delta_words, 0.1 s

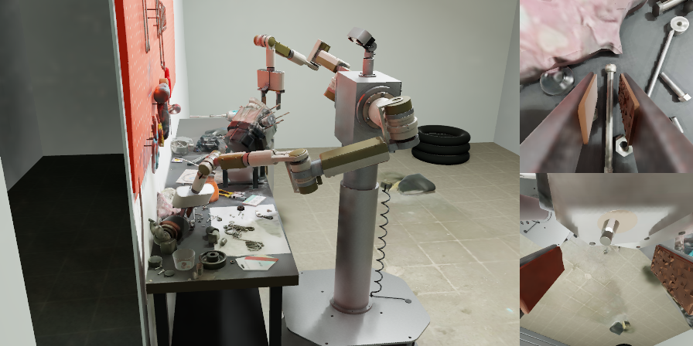R 53 507 2335, 2 100 2, -74 0 68, 84. L -304 843 1822, -35 82 46, 86 9 51, 19. Camera 867, 0 34 94, 100 0 0

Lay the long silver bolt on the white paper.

R right 0 tipaway 0 L down 2 tipaway 0 close 2
